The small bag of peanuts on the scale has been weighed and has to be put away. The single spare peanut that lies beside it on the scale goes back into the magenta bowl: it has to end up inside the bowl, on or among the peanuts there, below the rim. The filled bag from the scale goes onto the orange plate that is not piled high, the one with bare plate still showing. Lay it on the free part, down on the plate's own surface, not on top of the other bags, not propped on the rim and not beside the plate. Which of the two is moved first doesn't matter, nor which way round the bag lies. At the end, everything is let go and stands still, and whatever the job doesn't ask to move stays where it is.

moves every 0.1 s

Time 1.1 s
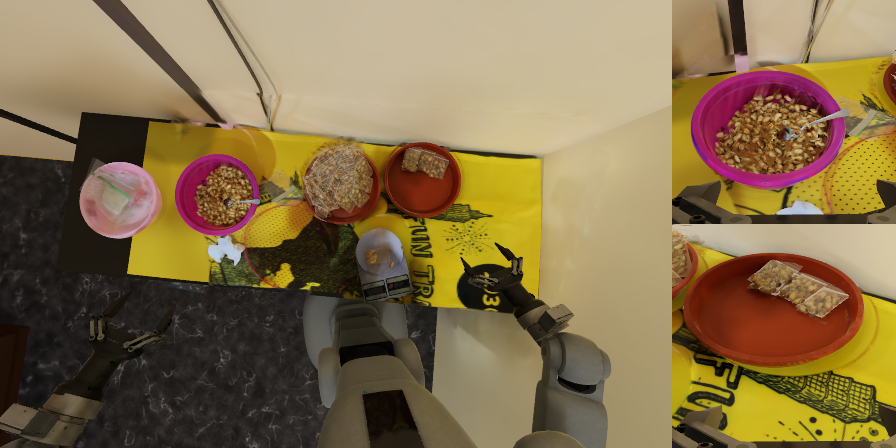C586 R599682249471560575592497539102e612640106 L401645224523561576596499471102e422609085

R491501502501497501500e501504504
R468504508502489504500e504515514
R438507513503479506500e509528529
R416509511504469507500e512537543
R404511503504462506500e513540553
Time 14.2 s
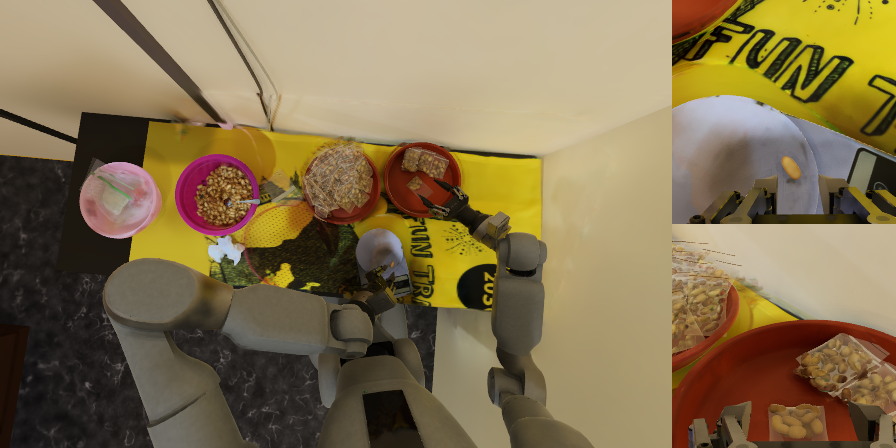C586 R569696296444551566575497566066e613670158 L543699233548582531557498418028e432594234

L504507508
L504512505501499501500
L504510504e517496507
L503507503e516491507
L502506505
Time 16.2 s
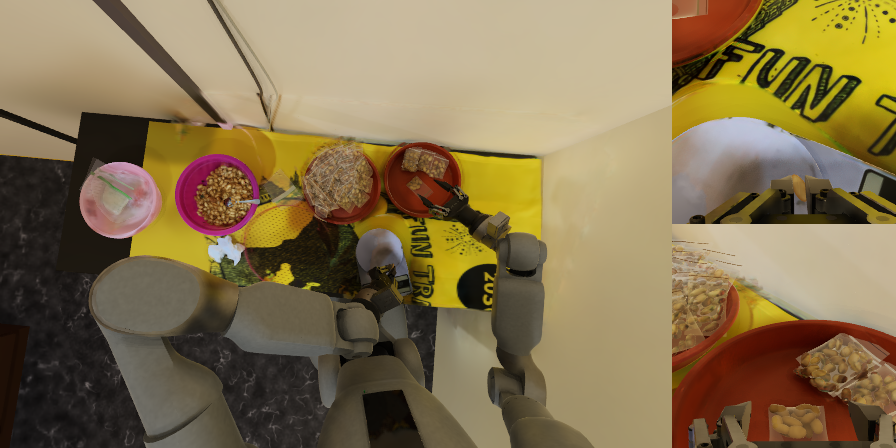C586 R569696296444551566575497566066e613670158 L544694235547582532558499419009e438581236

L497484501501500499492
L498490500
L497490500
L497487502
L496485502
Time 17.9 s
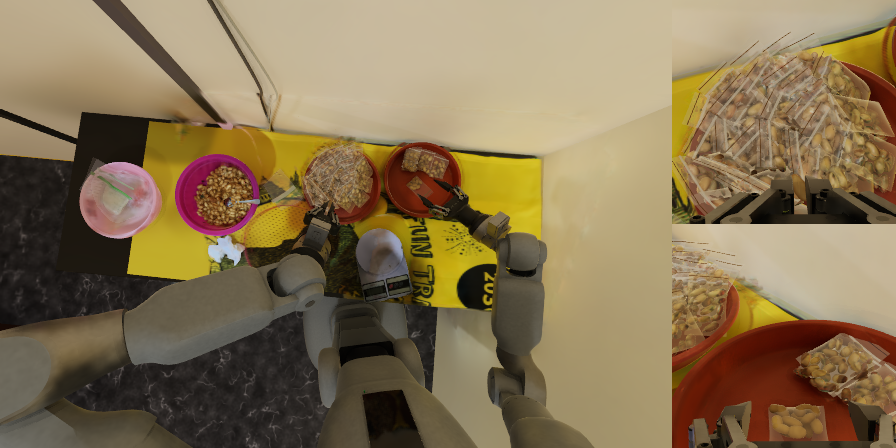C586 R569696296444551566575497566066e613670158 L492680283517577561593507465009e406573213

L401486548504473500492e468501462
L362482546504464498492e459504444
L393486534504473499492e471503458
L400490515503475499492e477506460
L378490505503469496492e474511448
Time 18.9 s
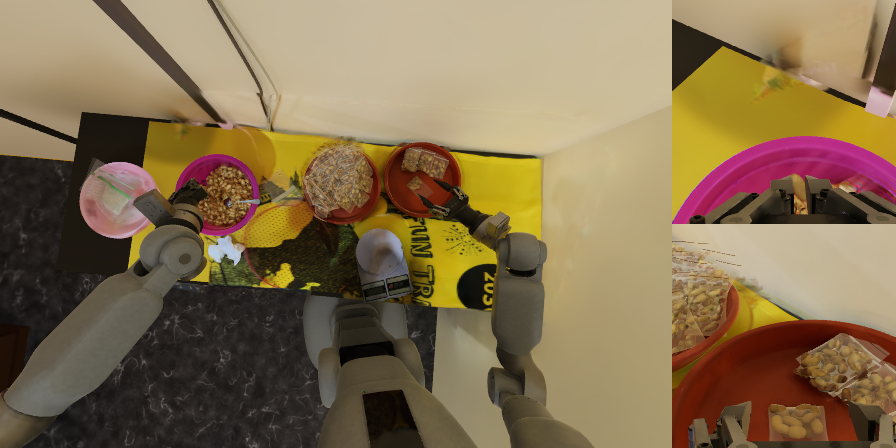C586 R569696296444551566575497566066e613670158 L403672294470572562590499544009e385579175

hold
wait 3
L499506499499500500492
L499512498498500499492
L499516498497500499492
L499512499
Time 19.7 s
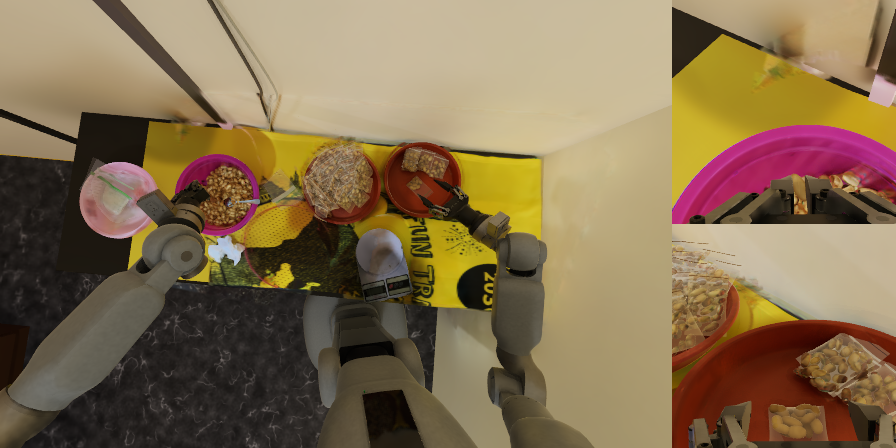C586 R569696296444551566575497566066e613670158 L402676294471574561590499544009e386579177

L500512499498500499492
L500515498
L499516498498500499492
L499513498
L499512499498500499492
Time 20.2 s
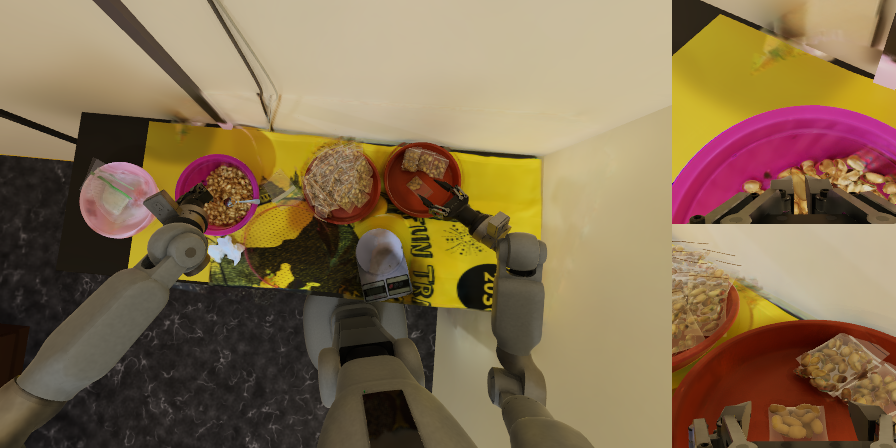C586 R569696296444551566575497566066e613670158 L402682293473576559590498544009e386580179

L500515498497500499492
L500516498497500499492
L500513498
L499513498498500500492
L500515498
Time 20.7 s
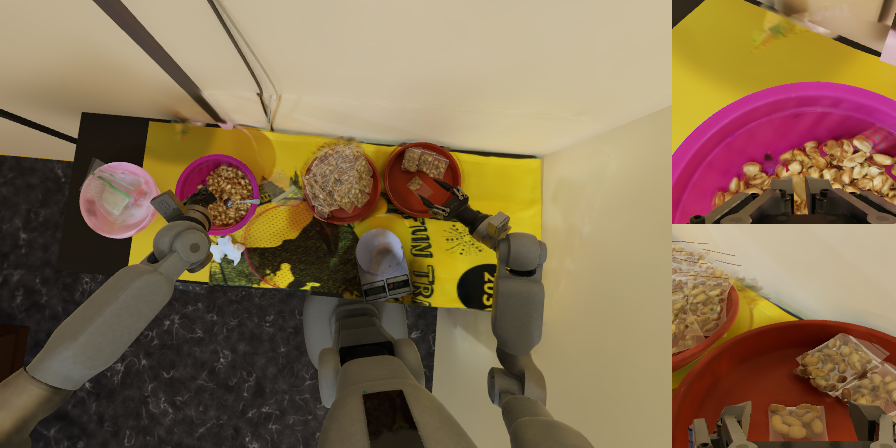C586 R569696296444551566575497566066e613670158 L402688292473578556590499544009e387580182

L500516498498500499492
L499514498
L499512499498500500492
L500514499
L500516499498500499492
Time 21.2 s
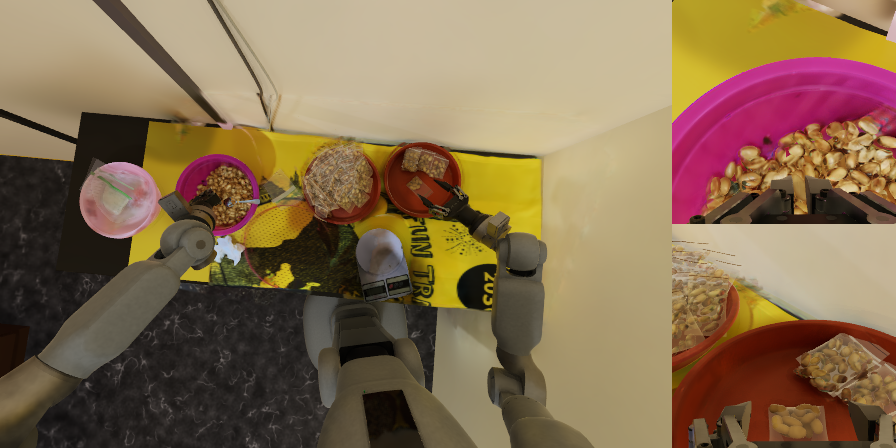C586 R569696296444551566575497566066e613670158 L402695292474580554590499544009e388581185

L499514498
L499513499
L500514499
L500512499
L499506500499500500518
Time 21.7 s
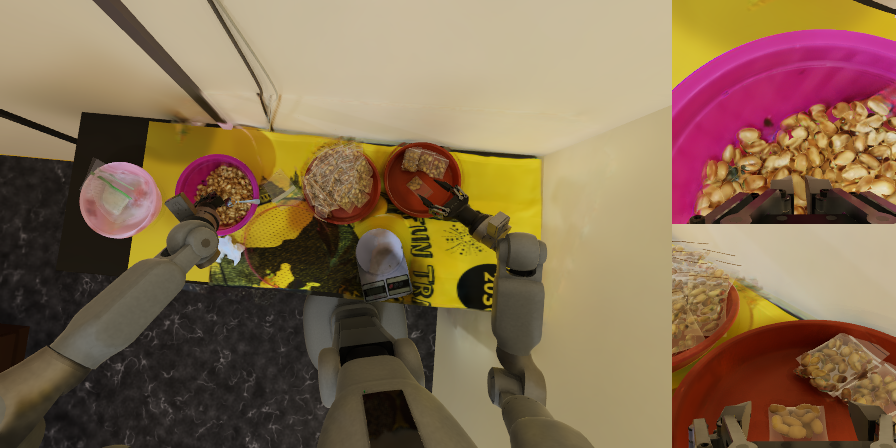C586 R569696296444551566575497566066e613670158 L402701291475581553590499544010e389583188

L500501501499500500518
L500500500499500500515
hold
hold
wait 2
L501494499
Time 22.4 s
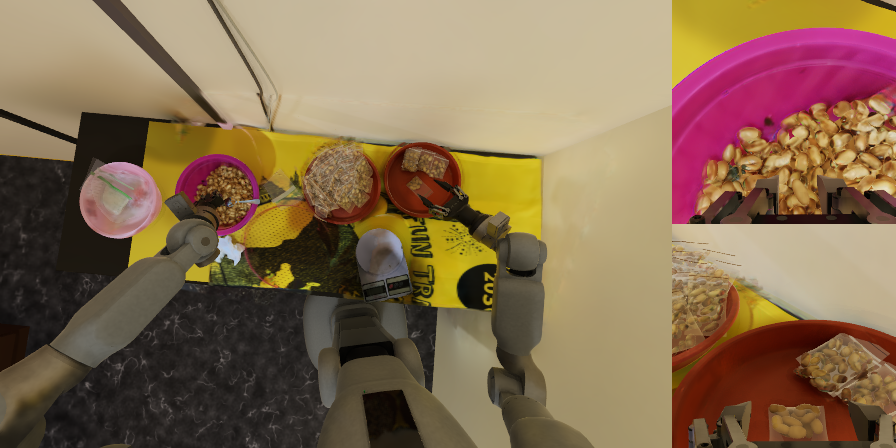C586 R569696296444551566575497566066e613670158 L402701291475582552590499544026e389583188

L501488498
L502485498
L502491498
L503492497501501499511
L503490494500500500511
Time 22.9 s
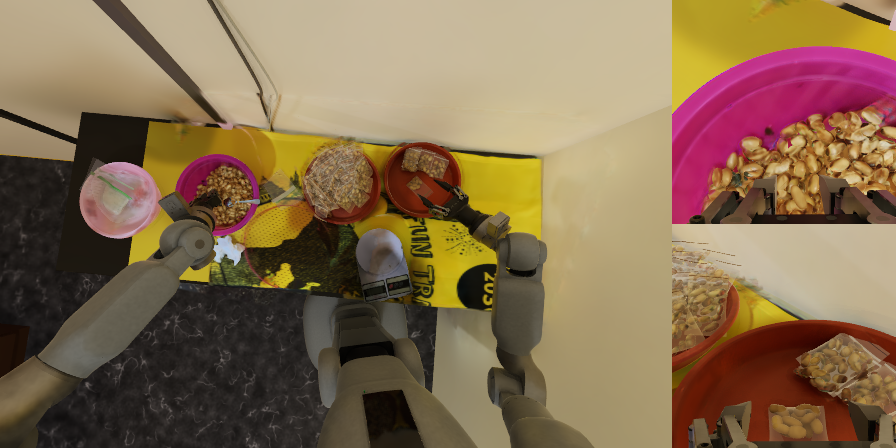C586 R569696296444551566575497566066e613670158 L402695290475581552590499544032e388581184

L503487494500500500508
L504490497
L502491496500500500512
L503489495500500500511
L504486494500500499508
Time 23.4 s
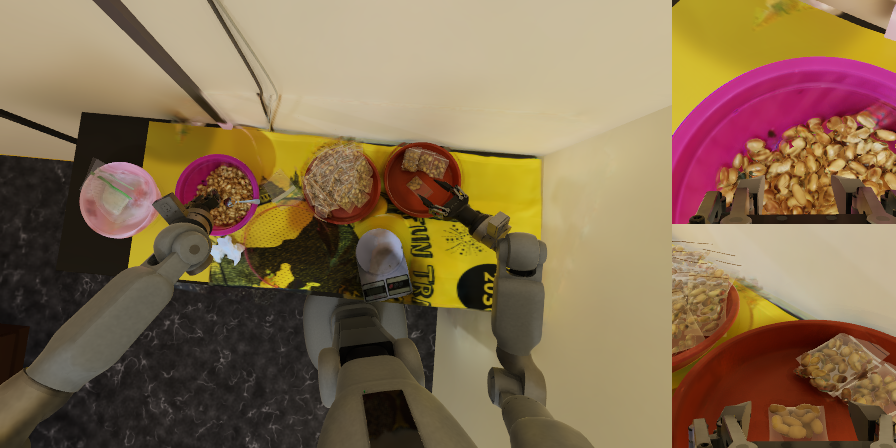C586 R569696296444551566575497566066e613670158 L403689288475581552590499544046e386580180

L503490495
L504491495500500500513
L504490494500500500513
L505488494500501499510
L503492495
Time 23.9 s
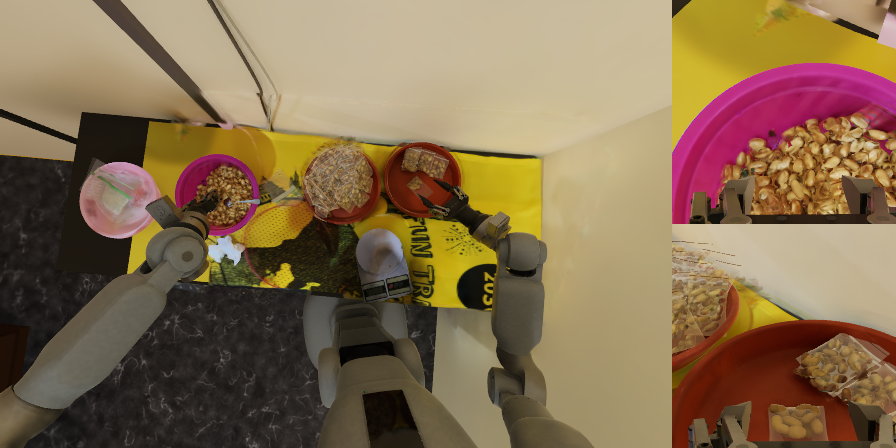C586 R569696296444551566575497566066e613670158 L405684286475582552590499544060e385580176

L502497497
hold
hold
hold
hold
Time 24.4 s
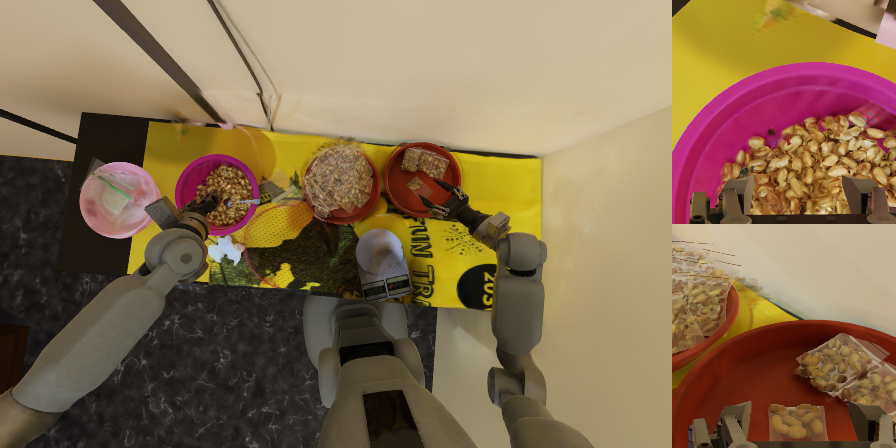C586 R569696296444551566575497566066e613670158 L405684285476582552590499544060e385580175

hold
hold
hold
hold
hold
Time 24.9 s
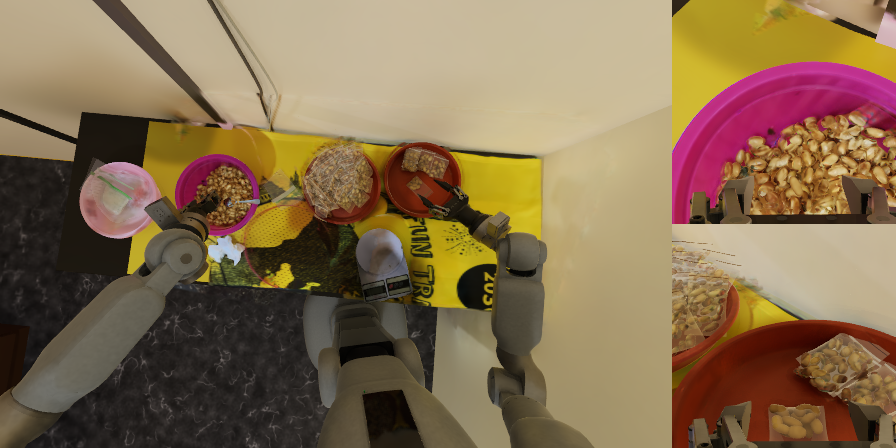C586 R569696296444551566575497566066e613670158 L405684285476582552590499544060e385580175

hold
hold
hold
hold
hold
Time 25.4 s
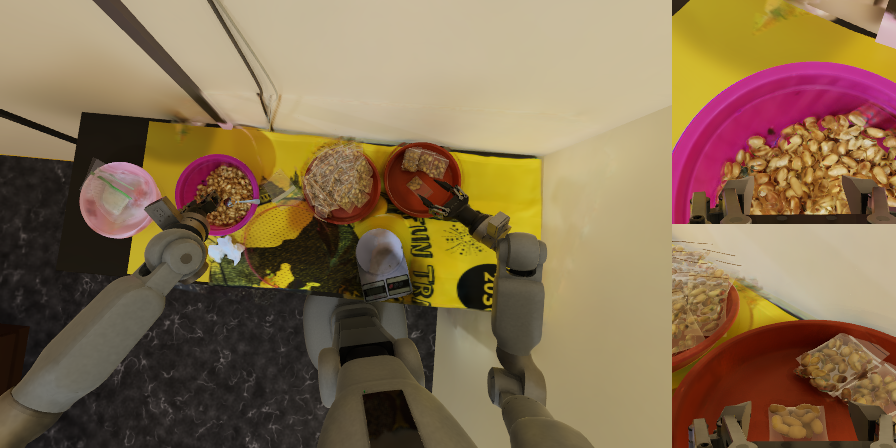C586 R569696296444551566575497566066e613670158 L405684285476582552590499544060e385580175

done
